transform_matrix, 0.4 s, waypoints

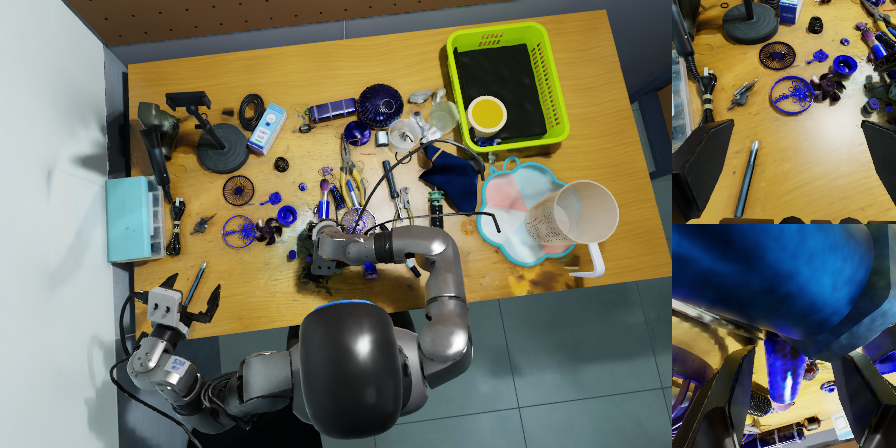R 271 30 16, 38 11 -92, 15 97 18, 45. L 164 278 171, 76 -32 -56, -36 -93 4, 82. Camera 120 17 941, 16 -2 -99, -13 -99 0
right matrix: -0.911 0.153 0.383 0.271 0.207 0.973 0.106 0.030 -0.356 0.176 -0.918 0.016; gripper: 0.045
left matrix: 0.540 -0.357 0.763 0.164 -0.170 -0.933 -0.316 0.278 0.825 0.041 -0.564 0.171; gripper: 0.082

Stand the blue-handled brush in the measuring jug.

right matrix: -0.916 0.149 0.373 0.268 0.203 0.973 0.112 0.028 -0.346 0.178 -0.921 0.014; gripper: 0.000
